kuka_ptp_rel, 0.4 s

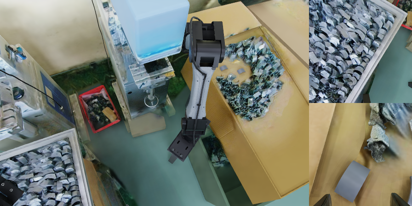R joints -54 123 64 -2 37 43, 182 -645 -27, -25 -67 -70, -95 30 6, 47. L joints 12 77 97 -85 5 11, 270 271 296, 44 0 -90, 1 -100 0, 98. Camera 0 22 808, 23 -32 -92, -79 -61 1

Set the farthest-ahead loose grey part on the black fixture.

R: PTP_REL {A1 -0.31, A2 5.04, A3 9.72, A4 -12.34, A5 2.16, A6 10.92}
R: GRIP(45.8)
